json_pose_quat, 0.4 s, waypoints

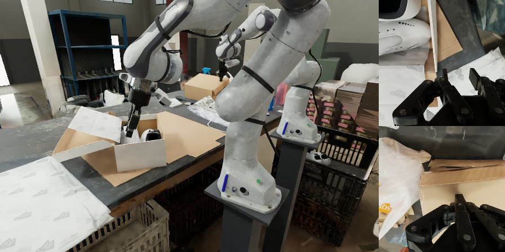R 649 -598 181, 17 -18 -97, 14 98 -16, 0. L 353 501 198, 20 28 -94, -80 59 0, 42. Camera -290 937 540, 58 -71 -39, -77 -64 1
{"right": {"position": [0.649, -0.598, 0.181], "rotation": [0.090, 0.062, 0.990, -0.085], "gripper": 0.000}, "left": {"position": [0.353, 0.501, 0.198], "rotation": [0.156, -0.444, 0.879, 0.078], "gripper": 0.042}}

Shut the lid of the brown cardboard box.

{"right": {"position": [0.639, -0.603, 0.154], "rotation": [0.098, 0.054, 0.991, -0.077]}, "left": {"rotation": [0.155, -0.443, 0.879, 0.078]}}
